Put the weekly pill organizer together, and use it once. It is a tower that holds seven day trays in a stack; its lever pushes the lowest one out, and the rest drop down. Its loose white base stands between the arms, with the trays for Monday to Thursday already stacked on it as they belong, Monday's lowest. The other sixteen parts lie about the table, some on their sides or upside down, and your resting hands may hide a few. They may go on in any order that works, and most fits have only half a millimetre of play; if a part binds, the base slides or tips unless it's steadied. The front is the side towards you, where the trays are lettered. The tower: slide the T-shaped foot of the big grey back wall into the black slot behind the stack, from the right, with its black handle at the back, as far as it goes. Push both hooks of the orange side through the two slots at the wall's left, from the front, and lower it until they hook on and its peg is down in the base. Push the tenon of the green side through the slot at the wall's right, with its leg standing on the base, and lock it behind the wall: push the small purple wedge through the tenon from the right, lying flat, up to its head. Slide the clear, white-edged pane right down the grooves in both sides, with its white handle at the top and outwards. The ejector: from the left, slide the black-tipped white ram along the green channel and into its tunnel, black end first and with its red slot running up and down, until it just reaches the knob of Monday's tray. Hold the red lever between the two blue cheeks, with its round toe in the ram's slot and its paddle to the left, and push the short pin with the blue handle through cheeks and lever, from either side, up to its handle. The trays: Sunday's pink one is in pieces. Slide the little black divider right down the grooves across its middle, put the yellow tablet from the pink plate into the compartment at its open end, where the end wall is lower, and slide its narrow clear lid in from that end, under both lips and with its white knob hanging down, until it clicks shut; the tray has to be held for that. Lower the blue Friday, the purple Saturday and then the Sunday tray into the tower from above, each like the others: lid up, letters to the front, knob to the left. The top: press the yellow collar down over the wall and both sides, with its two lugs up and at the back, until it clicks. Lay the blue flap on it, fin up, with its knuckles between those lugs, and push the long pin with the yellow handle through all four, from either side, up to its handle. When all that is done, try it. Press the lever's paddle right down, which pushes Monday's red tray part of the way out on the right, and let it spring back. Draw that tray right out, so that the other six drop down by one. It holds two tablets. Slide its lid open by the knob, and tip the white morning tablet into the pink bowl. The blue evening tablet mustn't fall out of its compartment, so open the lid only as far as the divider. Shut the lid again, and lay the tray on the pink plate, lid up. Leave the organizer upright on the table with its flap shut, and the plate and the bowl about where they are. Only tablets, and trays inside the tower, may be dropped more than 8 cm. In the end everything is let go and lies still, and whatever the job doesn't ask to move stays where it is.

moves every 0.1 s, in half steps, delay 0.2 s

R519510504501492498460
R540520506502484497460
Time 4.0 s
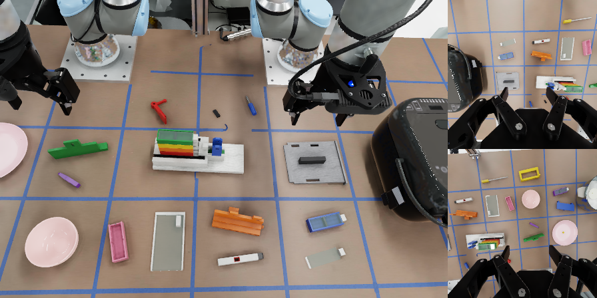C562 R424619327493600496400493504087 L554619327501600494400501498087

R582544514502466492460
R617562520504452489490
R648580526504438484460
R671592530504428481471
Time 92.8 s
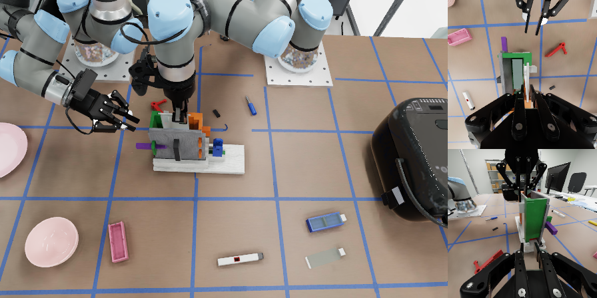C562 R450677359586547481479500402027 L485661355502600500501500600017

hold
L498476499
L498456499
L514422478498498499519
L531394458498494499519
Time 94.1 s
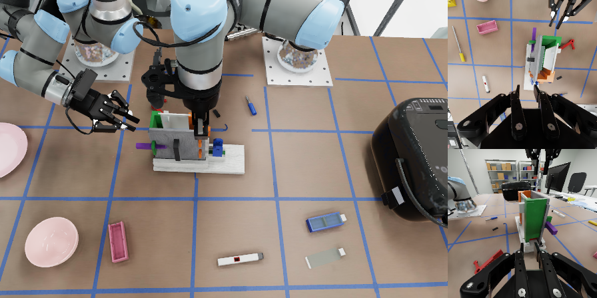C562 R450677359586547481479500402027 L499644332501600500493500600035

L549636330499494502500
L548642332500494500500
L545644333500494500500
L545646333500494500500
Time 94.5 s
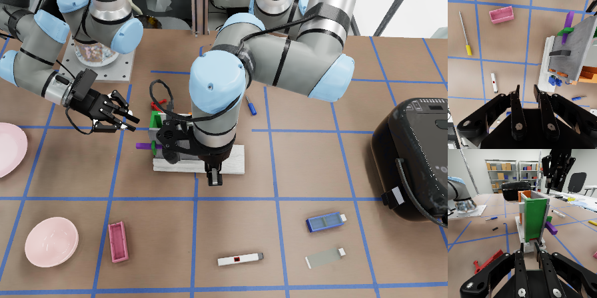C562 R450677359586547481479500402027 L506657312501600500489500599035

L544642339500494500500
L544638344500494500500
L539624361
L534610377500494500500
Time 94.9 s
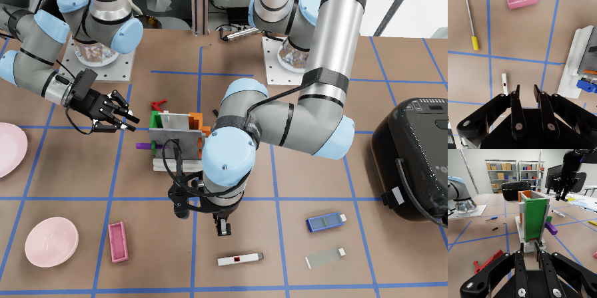C562 R450677359586547481479500402027 L511674292501600500487500599035

L526588405
L519568426
L511546451
L508530470
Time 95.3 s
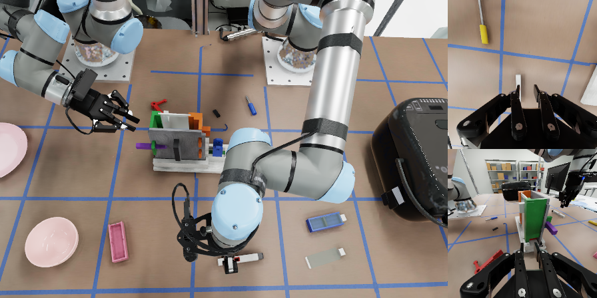C562 R450677359586547481479500402027 L515687277500600501484500599035

L504518484
L503512490
L501508494
L500506496
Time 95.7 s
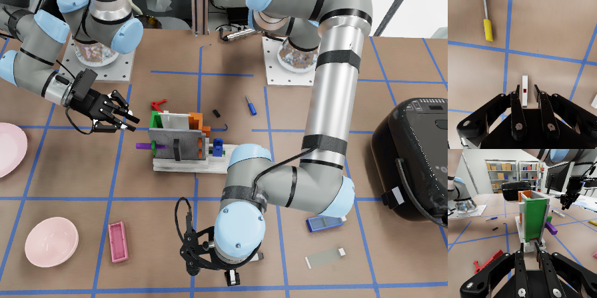C562 R450677359586547481479500402027 L516691273500600501484500599035

L499504497
hold
hold
hold
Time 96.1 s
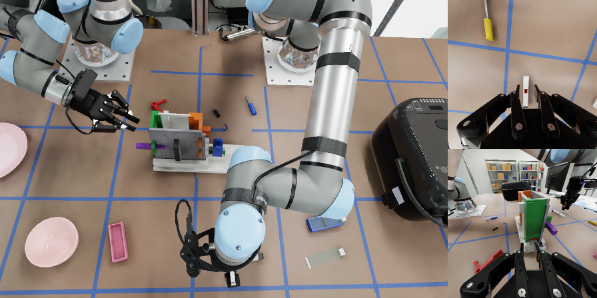C562 R450677359586547481479500402027 L516691272500600501484500599035

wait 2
L500516500
L499534502
L499556502
L500576504
L500574504
L500568504
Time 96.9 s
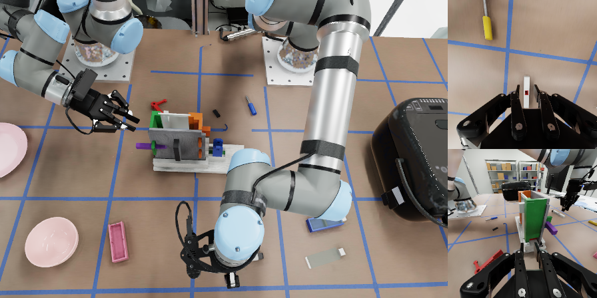C562 R450677359586547481479500402027 L516695272500600500484500599035

L501554503
L499540502
L499526502500500500494
L499516502500500500493
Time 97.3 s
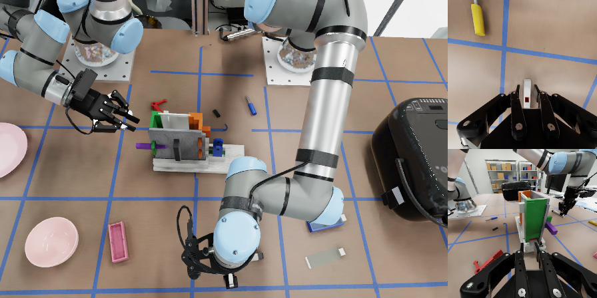C562 R450677359586547481479500402027 L516702272501600500484500599035

L501510503500500500464
L501506503500500500464
L500504504502500501467
L501504503502500501470
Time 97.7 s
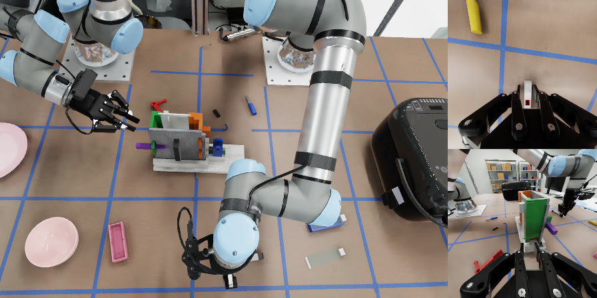C562 R450677359586547481479500402027 L516705272500600500484500599031

L499502502502500501480
L499502502502500501483
L499502502500500500483
L499502502500500500483
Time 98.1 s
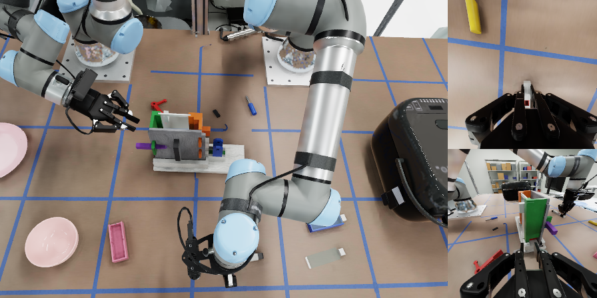C562 R450677359586547481479500402027 L516705272500600500484500599016

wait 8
R502508497515506502473 L500482500
R503516490530514503473 L500464500
R507532483565530507473 L508434518500480500490
R512546475594546509490 L514406533500462500490
R515558469614562513483 L528406564498422499490
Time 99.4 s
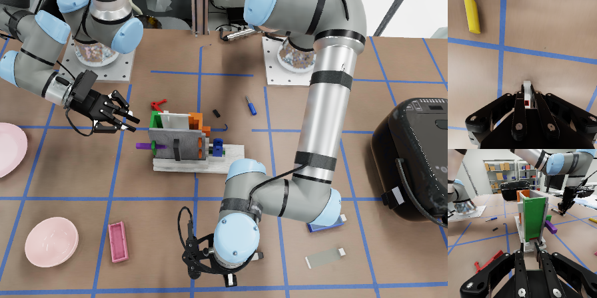C562 R450678359585549482476505403022 L516704273500600501483499599016

R513550473598554514500 L528430561498430499490
R515558469610566516500 L538446583498404499490
R516562468616574519500 L546458599498386499490
R517566466622582523500 L554462617498364499490
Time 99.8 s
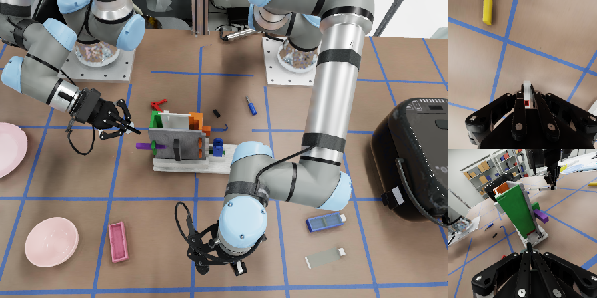C562 R452683356580558487458539418000 L519695279500600501461499592016

R516564468613580524500 L559464632498348499490
R515560469604578524500 L563466641498338499490
R513550473584566522500 L565470646498334499490
R510538478565554518500 L566476649498332499490
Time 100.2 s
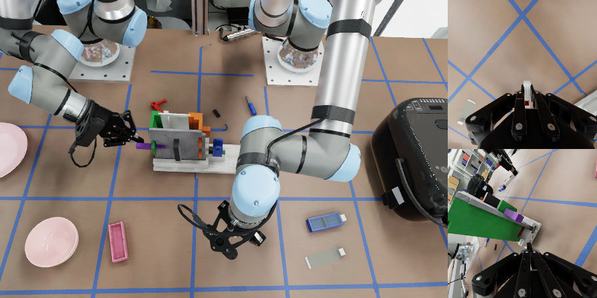C562 R453690352572569494435564458000 L525691292500600501420499560016

R506526485543536513500 L566482649498332499490
R503516490525522509500 L566488649498332499490
R502508497513510505500 L566496649498330499490
R501504498505504503500 L566502649499330497490
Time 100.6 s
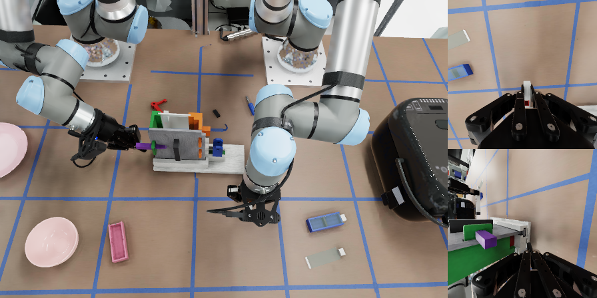C562 R455695350566576499425565495000 L532689310500600501400500494016

L565506646499332497490
L563510645499334497490
L560510634497346498490
L554510624497358498490
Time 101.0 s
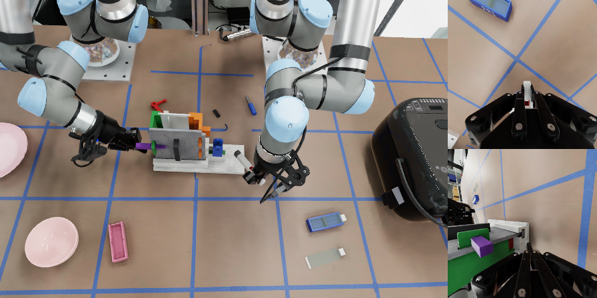C562 R455696349564577500423564500000 L540689329500600502428501431016

L534512599497384498490
L515516580498408499490
L495516550498440499490
L481516530498464499490
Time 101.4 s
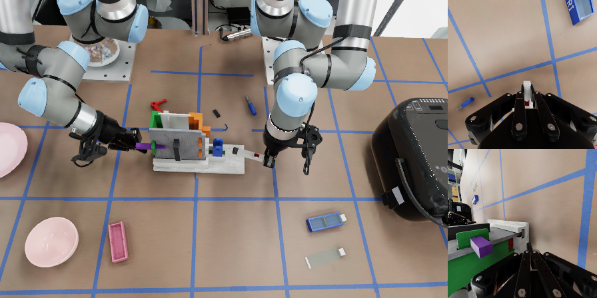C562 R455696349564577500423564500000 L546691344500600501479501402016

L481512514498480499490
L484506505498490499490
L490504501
L496500500
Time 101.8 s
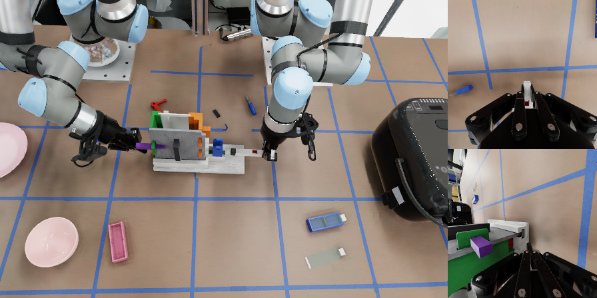C562 R455696349564577500423564500000 L545693349500600501499501400016

hold
hold
hold
hold
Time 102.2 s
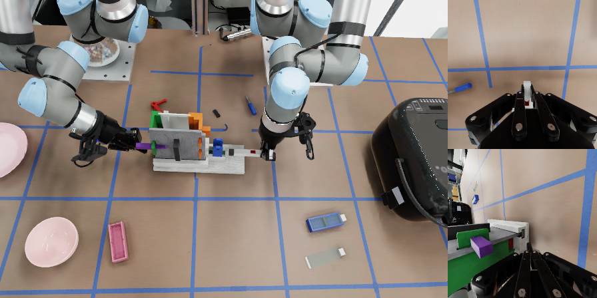C562 R455696349564577500423564500000 L544693349500600501501501400016

R507518499 L494498499
R514538499 L488496498
R521546500 L483496497
R525548500 L480496498
R521536503 L480498498
R515524502 L482500499
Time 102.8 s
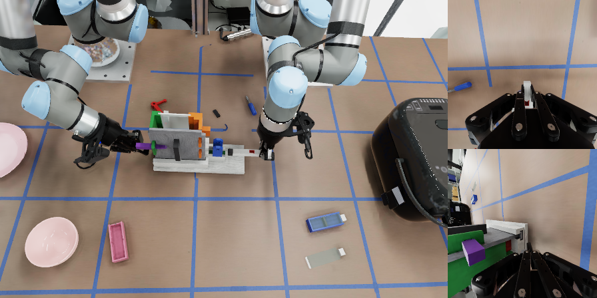C562 R456699349564577500423564500000 L543693349501600500501500400016

R511514501 L484500500
R506508501 L485500498
R503504502 L489500499
L492500498
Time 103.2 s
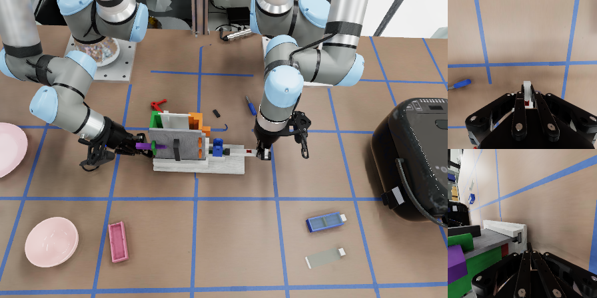C562 R458703349564577500423564500000 L540693349501600500501500400016

L496502500
hold
hold
hold
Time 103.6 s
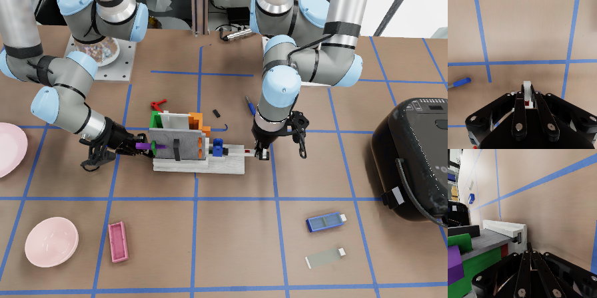C562 R458703349564577500423564500000 L539693349501600500501500400016

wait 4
L488500498
L476500498
L463500500
L454500500
L452502500
L451502502
L456502501
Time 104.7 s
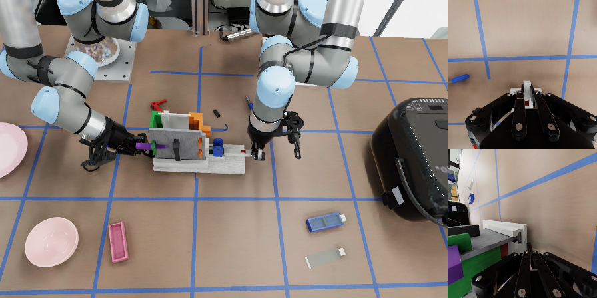C562 R458703349564577500423564500000 L536693349500600500501500400016

L462502502
L469500501
L472500500
L471500502
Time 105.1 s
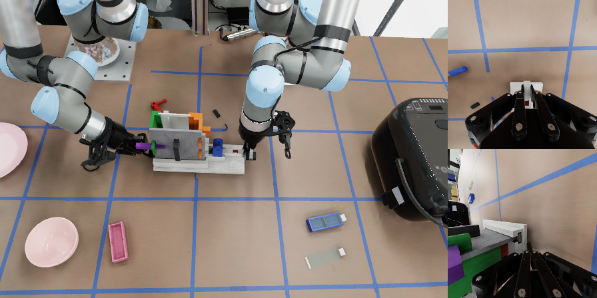C562 R458703349564577500423564500000 L530693349500600500501500400016

L469500501
L467500502
L467500502
L468500500
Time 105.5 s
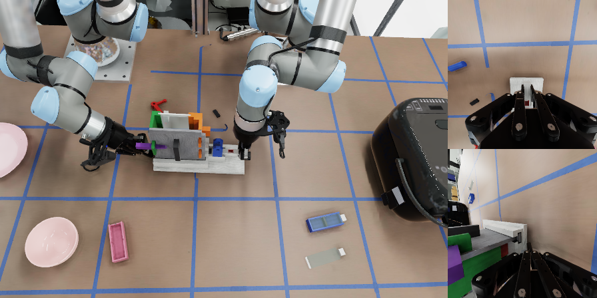C562 R458703349564577500423564500000 L527693349500600500501500400016

L469500501
L478502502
L486500501
L493500501
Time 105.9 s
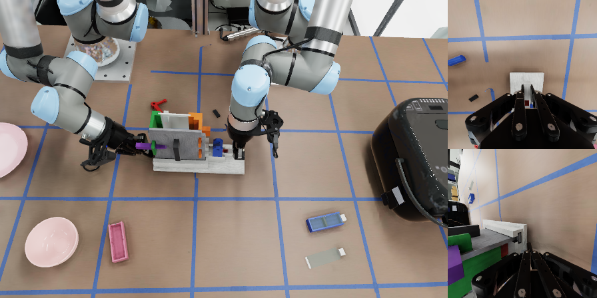C562 R458703349564577500423564500000 L523693349500600500501500400016

hold
hold
hold
hold
